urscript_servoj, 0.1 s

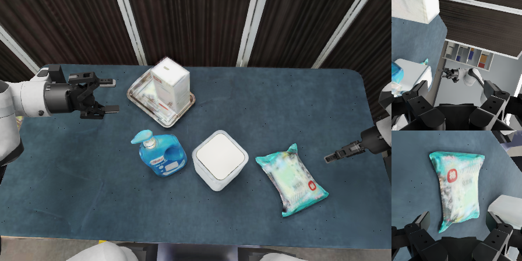R joints -26 14 -11 -129 23 107 60, 360 -428 126, -20 58 -79, -33 72 61, 85. L joints 34 -3 -3 -138 -68 85 -11, 446 229 331, 19 -96 -20, 28 -14 95, 85. Camera 121 -3 892, 39 2 -92, 4 -100 -1
servoj([-0.4562, 0.2388, -0.1985, -2.2468, 0.4089, 1.8665, 1.0416]) # right
rq_move(0) # right
servoj([0.5874, -0.0460, -0.0591, -2.4063, -1.1914, 1.4851, -0.1920]) # left
rq_move(0) # left

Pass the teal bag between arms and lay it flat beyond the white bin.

servoj([-0.4496, 0.2382, -0.2051, -2.2055, 0.3557, 1.8145, 1.0791]) # right
